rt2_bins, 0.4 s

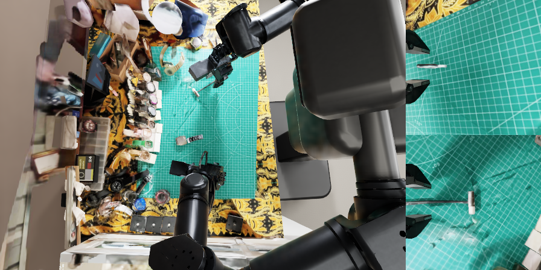R 216 -234 34, 21 13 -97, 49 -87 -1, 39. L 223 138 36, -25 8 -97, -29 -96 0, 39. Camera 278 133 1011, -1 -16 -99, -100 7 0

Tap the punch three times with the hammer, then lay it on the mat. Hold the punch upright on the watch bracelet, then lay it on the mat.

0 128 128 118 129 128 128 218 127 128 119 127 128 128 215
